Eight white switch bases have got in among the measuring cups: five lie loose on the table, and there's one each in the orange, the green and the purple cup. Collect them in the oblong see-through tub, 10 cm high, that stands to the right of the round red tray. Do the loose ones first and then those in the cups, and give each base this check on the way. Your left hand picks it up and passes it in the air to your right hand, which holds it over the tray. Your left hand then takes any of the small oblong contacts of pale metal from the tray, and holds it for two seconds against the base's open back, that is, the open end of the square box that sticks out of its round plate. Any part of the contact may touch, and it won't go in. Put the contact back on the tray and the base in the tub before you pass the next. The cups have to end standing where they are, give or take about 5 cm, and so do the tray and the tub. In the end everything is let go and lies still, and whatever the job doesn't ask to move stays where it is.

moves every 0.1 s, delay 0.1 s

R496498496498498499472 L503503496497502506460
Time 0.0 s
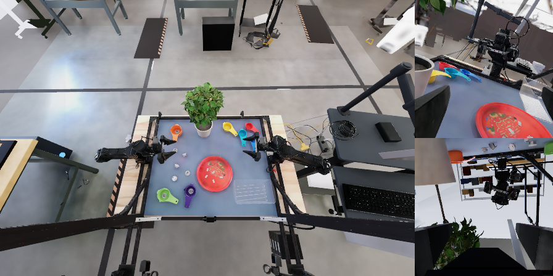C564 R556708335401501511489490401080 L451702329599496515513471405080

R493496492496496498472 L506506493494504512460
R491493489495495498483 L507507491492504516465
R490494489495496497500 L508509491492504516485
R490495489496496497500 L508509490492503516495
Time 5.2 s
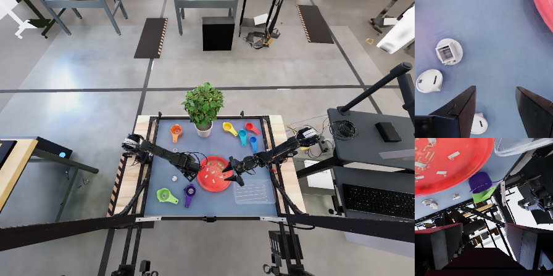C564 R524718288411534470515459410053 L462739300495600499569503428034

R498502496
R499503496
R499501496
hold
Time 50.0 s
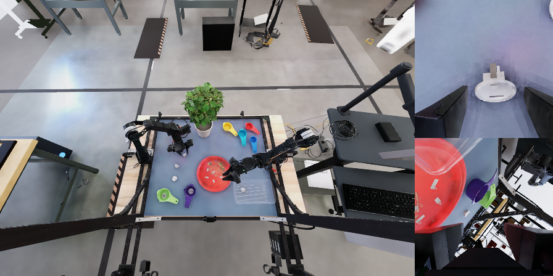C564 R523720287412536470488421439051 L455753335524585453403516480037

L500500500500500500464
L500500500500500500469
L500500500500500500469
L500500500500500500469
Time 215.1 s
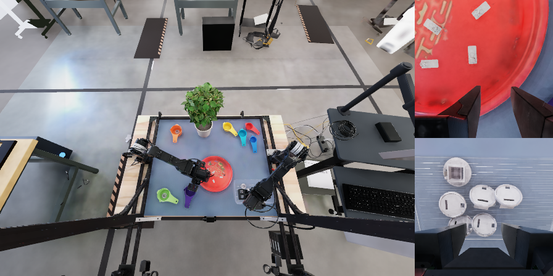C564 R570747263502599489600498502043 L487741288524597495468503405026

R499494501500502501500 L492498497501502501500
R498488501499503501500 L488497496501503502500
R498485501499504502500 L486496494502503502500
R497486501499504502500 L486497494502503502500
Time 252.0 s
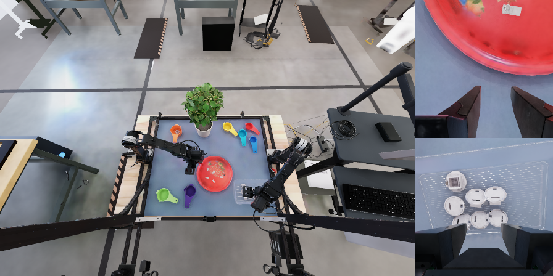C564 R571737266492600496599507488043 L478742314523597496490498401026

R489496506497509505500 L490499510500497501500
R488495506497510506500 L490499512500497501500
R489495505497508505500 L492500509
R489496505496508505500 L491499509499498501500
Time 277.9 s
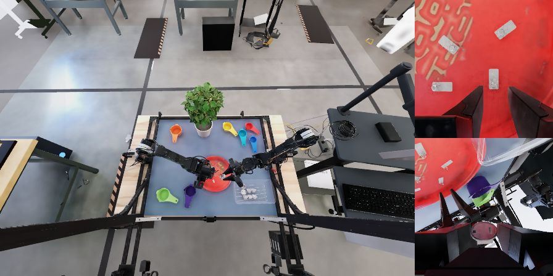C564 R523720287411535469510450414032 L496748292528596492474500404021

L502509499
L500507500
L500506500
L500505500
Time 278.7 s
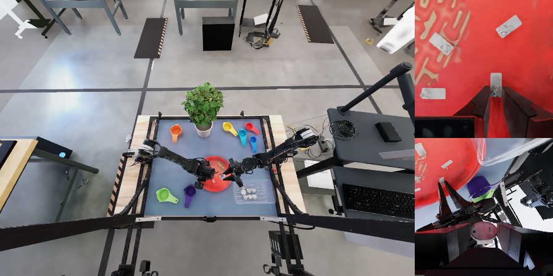C564 R523720287411535469510450414032 L496752292528596493474500403008

L500499500500500500494
L500500501500500500494
L500500500500500500494
L501490499500499499494
L502480499499498497494
L506472498496494491494
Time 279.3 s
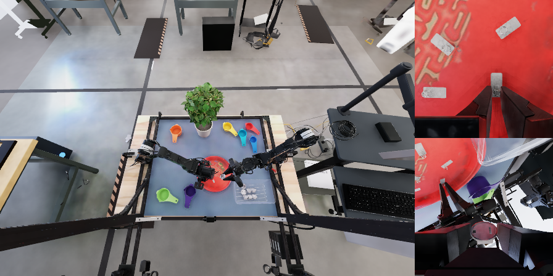C564 R523720287411535469510450414032 L497748292530595493475500403008

L509469497494490487494
L512467495493489485494
L513467494493490485494
L513468494492490485494
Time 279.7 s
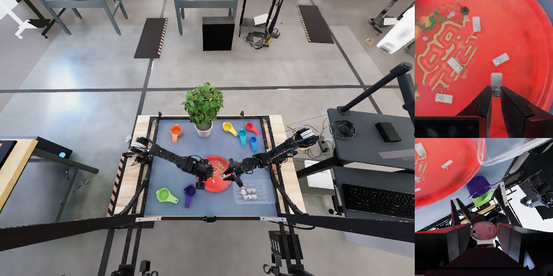C564 R523720287411535469510450414032 L501736290549587490488496401008

L512469495491490485494
L511473495490491485494
L509477496490491485494
L507481497490491485494
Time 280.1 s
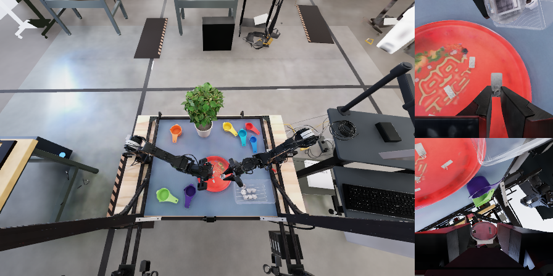C564 R523720287411535469510450414032 L506725288567573488500484401008

L507483497489492485494
L506487498489493486494
L505488499489493485494
L504489499488493485494
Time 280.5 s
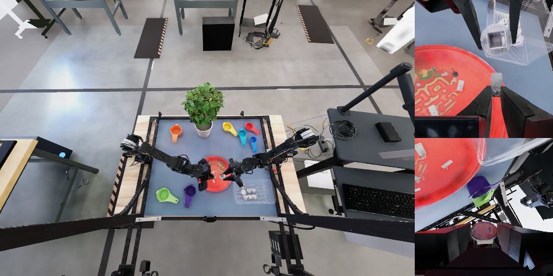C564 R523720287411535469510450414032 L509720287580558487505471404008

L503491499488494485494
L502495500493497491494
L501498500498499497494
hold
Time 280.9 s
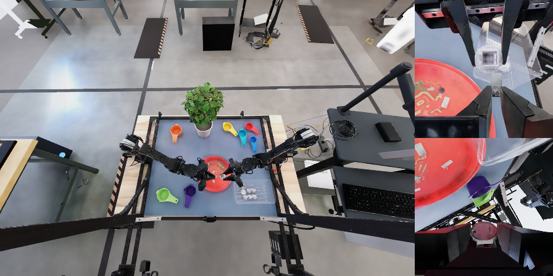C564 R523720287411535469510450414032 L510717286589543486506459409008

hold
hold
L507499503500498492494
L513496505499497484494
L515496504499496481494
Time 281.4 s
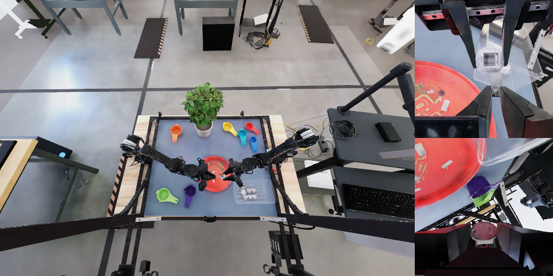C564 R523720287411535469510450414032 L513717287594533488503458409008

L513498503500496481494
L507500502500497489494
L505500501500497490494
L507500500500497488494
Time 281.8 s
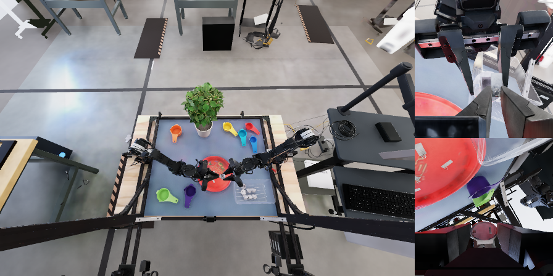C564 R523720287411535469510450414032 L517717288598516492500458409008

L505500500499498490494
L504500499500499496494
L504502499
L503500499
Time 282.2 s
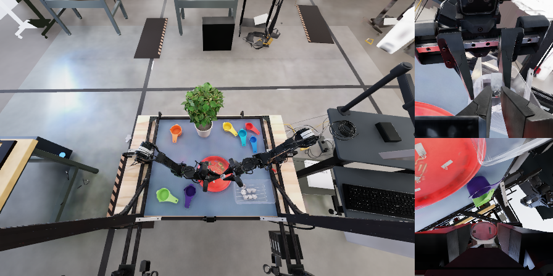C564 R523720287412535469510450414032 L519717287600506494497458409008

L503501499
L504502499
L505502499
L505502499
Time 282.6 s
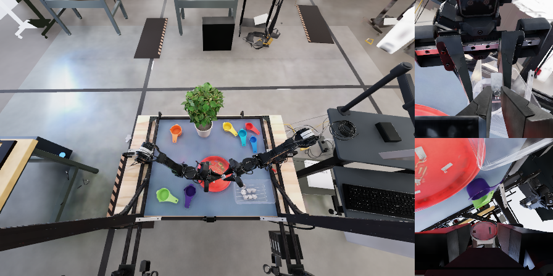C564 R524721286412536468510450414032 L520716287600505495497458409008

R499498501 L503502499
R499498501 L501503500
R499498500 L500503499
R499498500 L500503500
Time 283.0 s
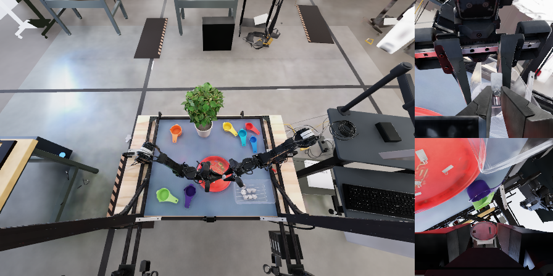C564 R524721286412536468510450414032 L521716287600505495497458409008

R499498500 L500502499
R499498500 L500502500
R499497500 L500502499
R499498500 L500503500
R498498501 L500502499
R498498501 L500502500
R499497500 L500503499
R499498500 L500503500
R499498501 L500502499
R499498500 L500503500
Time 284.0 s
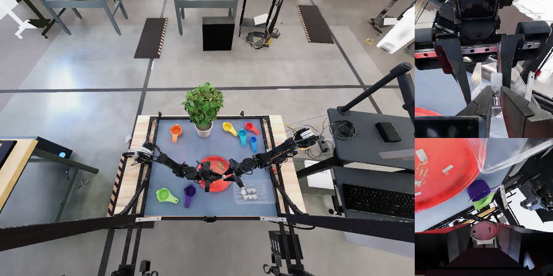C564 R524721286412536468510450414032 L521716287600505495497458409008

R499498501 L500502499
R499498500 L500503500
R499497500 L500502499
R499498500 L500503500
R499497500 L500502499
R499497500 L500503500
R499497500 L500502500
R499497500 L500503500
R499497500 L500503500
R498498500 L500503499
L500503500
R499498500 L500502500
R499498501 L500502500
R499498501 L500503500
R500498500 L494501501
L489500502
L491501501
L492503501503501505494
L490506502505501509494
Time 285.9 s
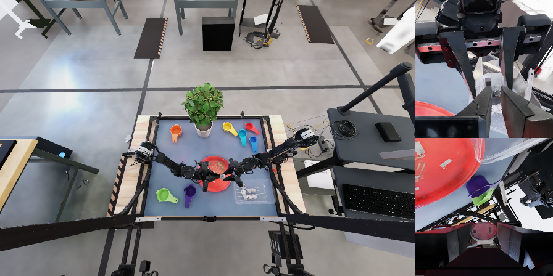C564 R523720287411534469511449414032 L517717288600508494498459409008

R506503498499501496490 L488510503507502513494
R511503496497502493490 L490512502508502514494
R512503495497502493490 L492511502506502511494
R512502496497502493490 L493510501506502511494
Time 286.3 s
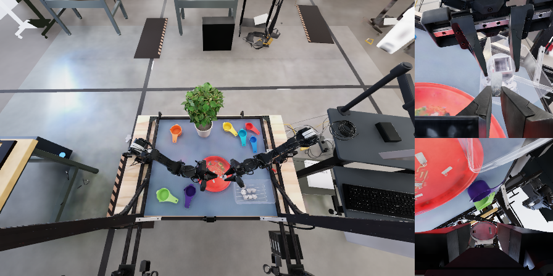C564 R526720286413539470505446416032 L513721289596526493502468405008

R512502495496503492490 L493512502507502512494
R508502497497502494490 L495509501505502508494
R509502497497503493490 L496508501504502508494
R511502496497504491490 L494510501505503511494
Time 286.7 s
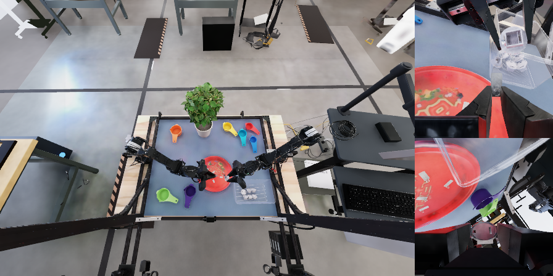C564 R530721284416545471498443418032 L511724289592538493503474403008

R509502495497502493490 L495507500504502508494
R509502497497503492490 L495508501505503508494
R511502496496504490490 L495511502506503511494
R508501496497503492490 L496509502504502508494
